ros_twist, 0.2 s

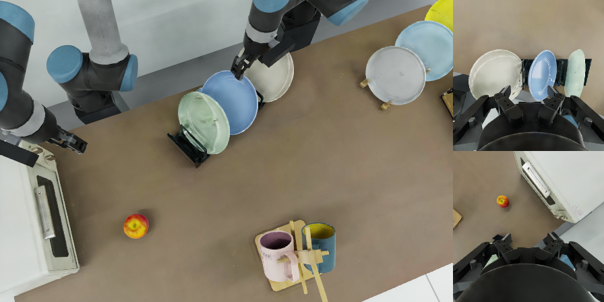R 337 -390 314, 0 2 -100, -67 -74 -2, 85. L 247 110 176, 6 -13 -99, 38 -91 15, 85. Camera 687 -132 1078, -25 10 -96, 36 93 0

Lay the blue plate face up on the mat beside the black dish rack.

right_twist: {linear: {x: 0.000, y: 0.000, z: 0.000}, angular: {x: 0.00, y: 0.00, z: 0.00}}
right_gripper: {position: 0.085}
left_twist: {linear: {x: 0.002, y: 0.002, z: 0.001}, angular: {x: 0.00, y: 0.00, z: 0.00}}
left_gripper: {position: 0.085}
